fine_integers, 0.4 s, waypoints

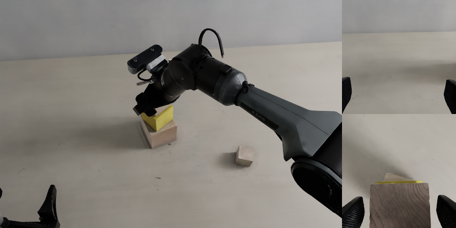R 402 35 173, 36 30 -88, 64 -77 -1, 78. L 176 296 187, 96 -2 -27, -3 -100 -3, 100. Camera 0 23 710, 55 -3 -84, -6 -100 0
40172,3518,17315,-27275,-9765,-6704,7786,17645,29628,18698,-24972,607,-18975,9980

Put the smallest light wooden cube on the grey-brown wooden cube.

37728,810,21772,-27048,-10143,-6718,7840,17647,29625,18694,-24974,606,-18975,9980
